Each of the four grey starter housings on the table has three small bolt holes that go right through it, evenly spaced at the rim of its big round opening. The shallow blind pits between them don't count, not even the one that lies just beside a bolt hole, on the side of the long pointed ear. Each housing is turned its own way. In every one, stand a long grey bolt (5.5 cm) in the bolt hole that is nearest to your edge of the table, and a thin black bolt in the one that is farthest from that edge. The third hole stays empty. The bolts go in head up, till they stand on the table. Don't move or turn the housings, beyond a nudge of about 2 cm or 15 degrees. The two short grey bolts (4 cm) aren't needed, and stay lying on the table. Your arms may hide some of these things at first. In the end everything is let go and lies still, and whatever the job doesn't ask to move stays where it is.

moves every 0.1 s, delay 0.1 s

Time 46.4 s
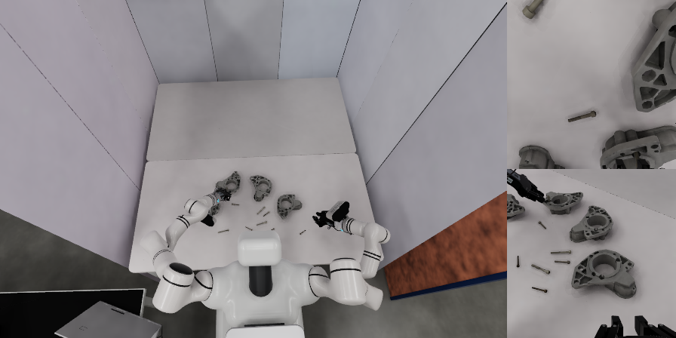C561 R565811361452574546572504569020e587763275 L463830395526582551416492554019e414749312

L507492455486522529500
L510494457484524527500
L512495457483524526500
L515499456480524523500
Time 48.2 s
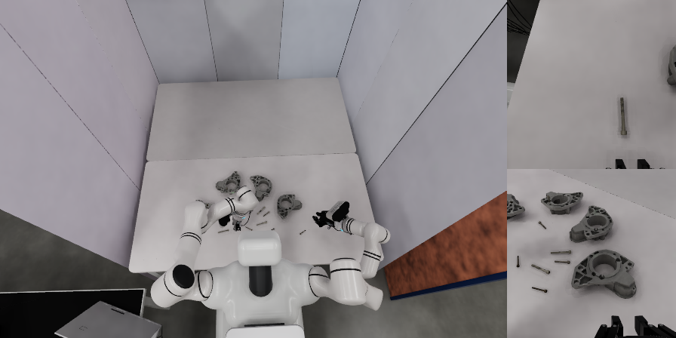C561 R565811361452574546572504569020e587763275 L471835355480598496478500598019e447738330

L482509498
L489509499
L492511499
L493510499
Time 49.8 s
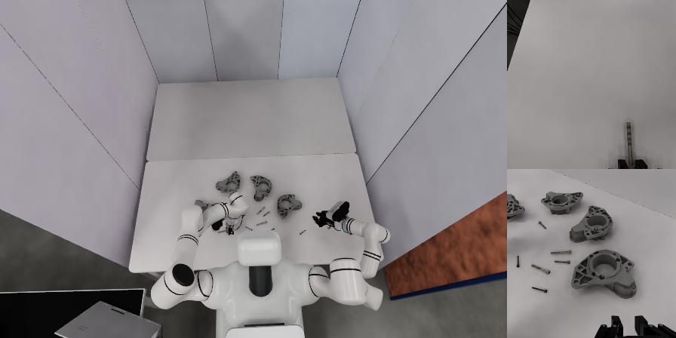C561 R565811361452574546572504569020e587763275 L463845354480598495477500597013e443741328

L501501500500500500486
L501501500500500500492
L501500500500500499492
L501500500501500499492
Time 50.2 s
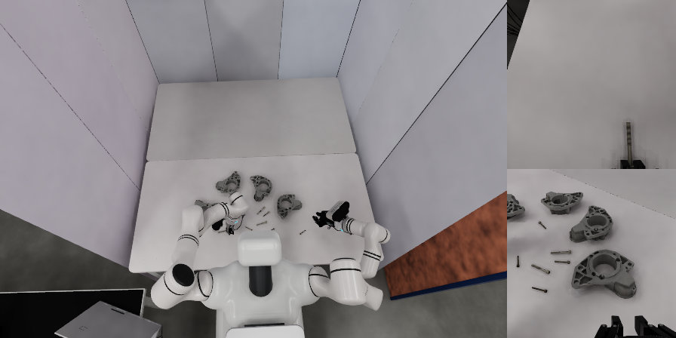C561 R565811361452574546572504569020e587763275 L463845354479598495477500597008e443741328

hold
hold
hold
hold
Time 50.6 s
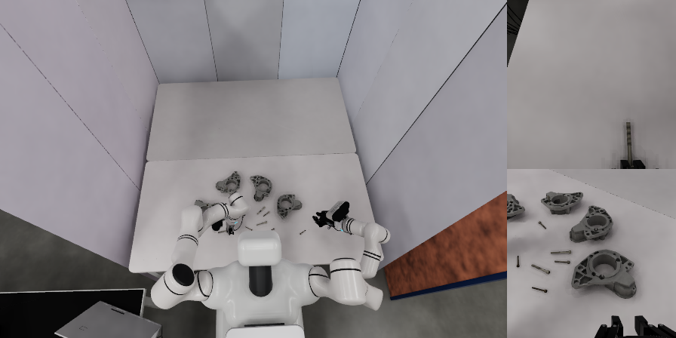C561 R565811361452574546572504569020e587763275 L463845354480598495477500597008e443742328

L500498500500495500492
L500496500500491500492
L500495500500475500492
L500495500500460500492
L500496500500455500492
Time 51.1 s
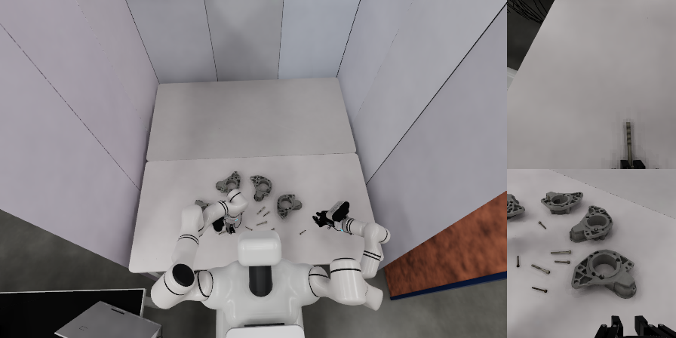C561 R565811361452574546572504569020e587763275 L463844354482598490452500588008e444741328

L501497499499455500492
L500497500499455500492
L500497500500454501492
L500498501500454500492
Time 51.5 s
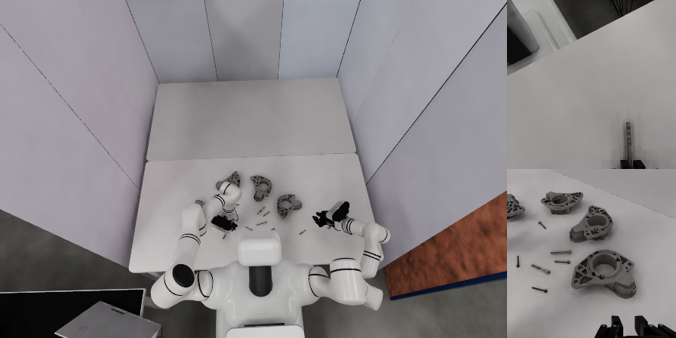C561 R565811361452574546572504569020e587763275 L464843354492598481408500538008e445740329

L497499501500454500492
L497499501500454500492
L498499501500454500492
L497500501500454500492
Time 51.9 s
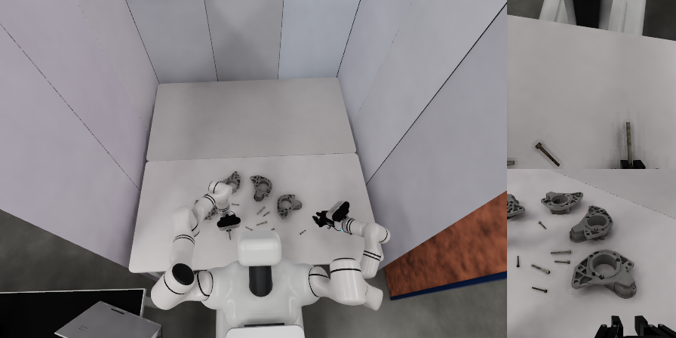C561 R565811361452574546572504569020e587763275 L465843353508598480407500462008e435743326

L496500501501454500492
L495501501501454500492
L495501500500455500492
L495501500500455500492
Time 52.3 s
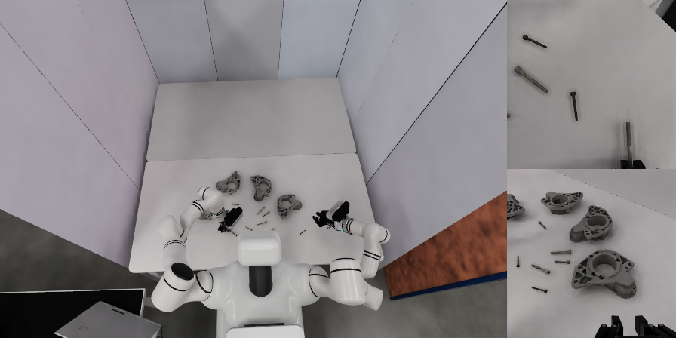C561 R565811361452574546572504569020e587763275 L465843354518598488445500416008e425747320

L496502500500455500492
L496503500501456500492
L498503499501459501492
L501504498500474500492e502516479
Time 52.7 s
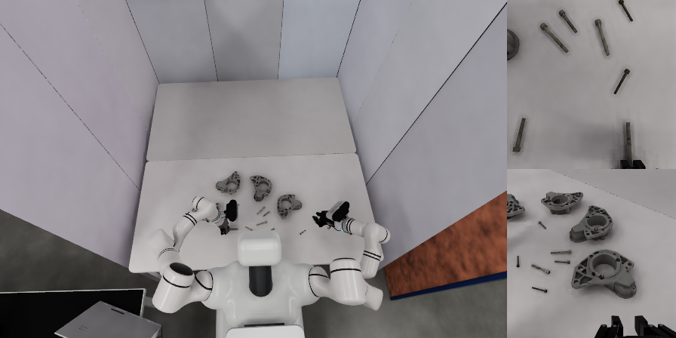C561 R565811361452574546572504569020e587763275 L464844355520598502509500400008e418753310

L501504498500488499492e504510487
L500501498500494500514
L500497499500498500511
L500495500501500500509
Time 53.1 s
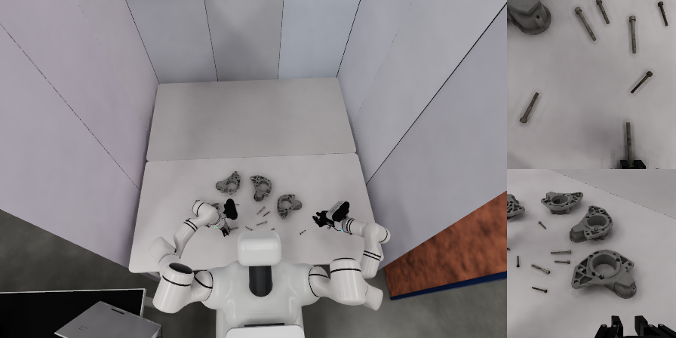C561 R565811361452574546572504569020e587763275 L464845354520598505527499404013e419756305

L498494500501500499500
L499491501504500487500
L500489501506500476500
L494494500507497470500
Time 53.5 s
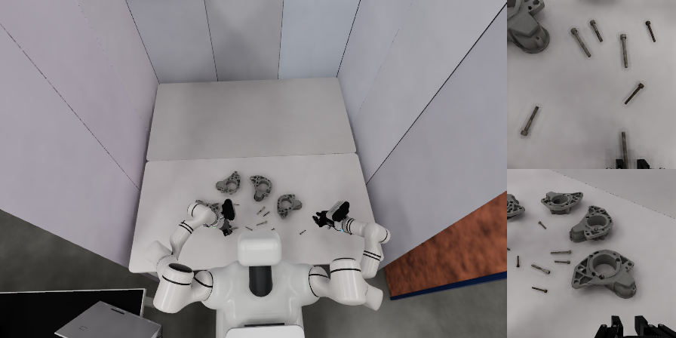C561 R565811361452574546572504569020e587763275 L467842355534594509524500403018e416757301

L494499499507496466500
L493506498503495475500
L497509498500495485500
L504505499500499493500
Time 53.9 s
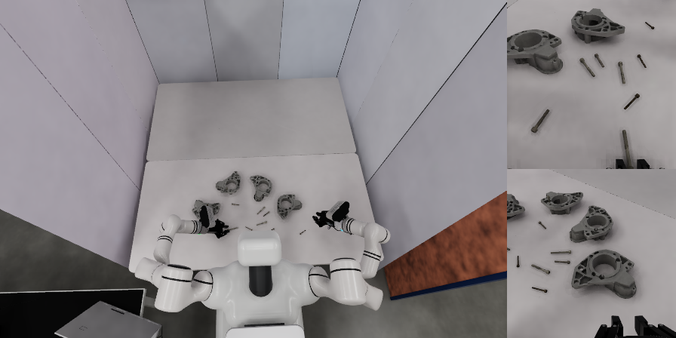C561 R565811361452574546572504569020e587763275 L464843354566572519527501404018e412758291

L503503500
L502501500500501499495
L500501499500501500495
L500501499
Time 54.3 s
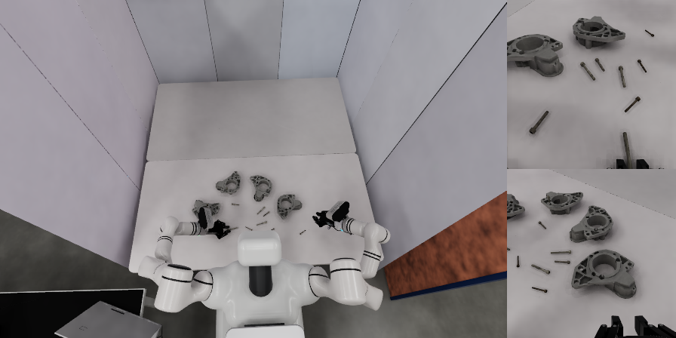C561 R565811361452574546572504569020e587763275 L465844355568570520527500404014e413759293

L500502498
L500502498500500500486
L499501498500500500486
L499501498499500501492
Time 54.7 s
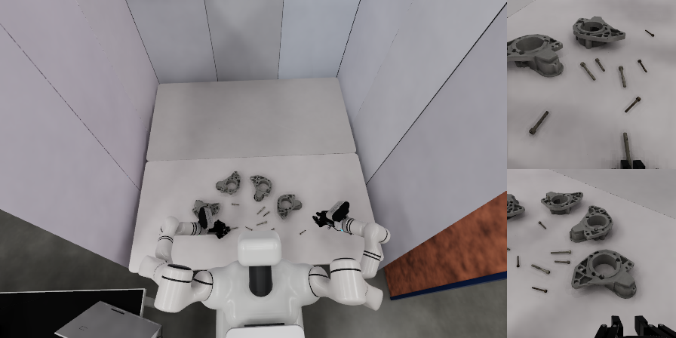C561 R565811361452574546572504569020e587763275 L465844355569570520527500404008e414759293

L499501498499500501492
L499501498500501501492
L498501499
L499501499
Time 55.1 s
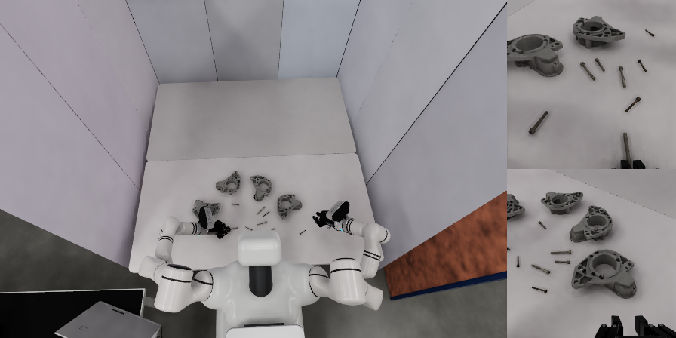C561 R565811361452574546572504569020e587763275 L465844355568570520527500404008e414759293

hold
hold
hold
hold
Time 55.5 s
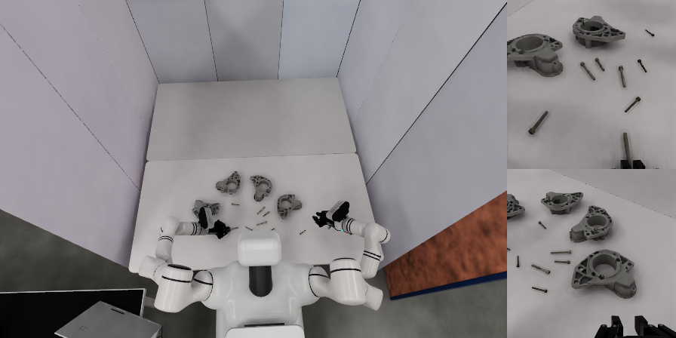C561 R565811361452574546572504569020e587763275 L465844355568570519527500404008e413759293

L499495499
L498490499
L495474504509507502492
L492461508517515503492
L488465510526524507492
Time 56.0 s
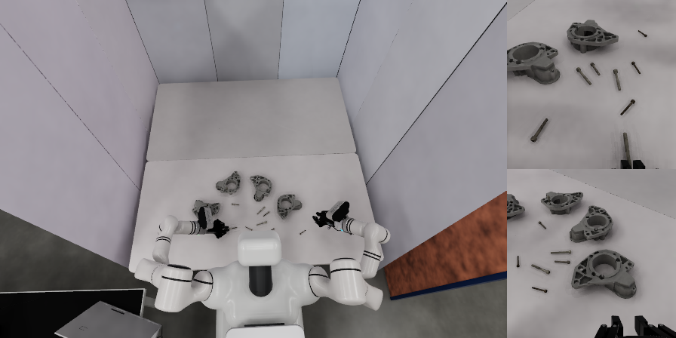C561 R565811361452574546572504569020e587763275 L464838355567571519519508402008e410758290

L485473511532529509492
L486480511534531510492
L486483511534531511492
L488485510534532511492
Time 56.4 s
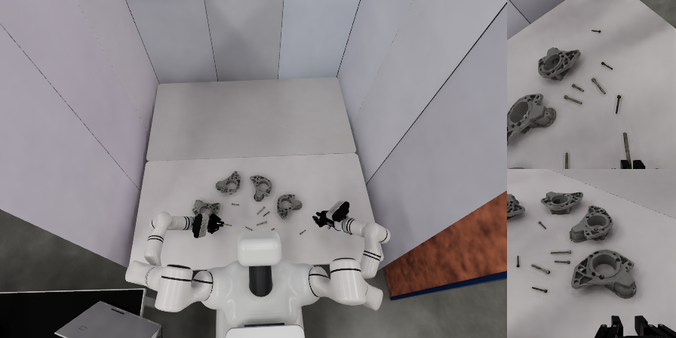C561 R565811361452574546572504569020e587763275 L458828358565573523467554423008e404754288

L487487511533532511492
L487489511533531512492
L488490511533532512492
L488491510532532513492
